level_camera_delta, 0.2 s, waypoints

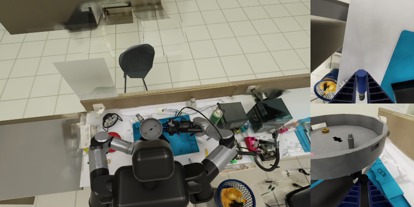R 0 1193 496, -96 27 11, 12 0 99, 15. L -76 1266 228, -5 99 -9, -39 7 92, 18. Camera 1323, -2 86 51, 100 2 0

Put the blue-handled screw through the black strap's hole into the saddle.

R501500500500500500485 L465470543483488486482
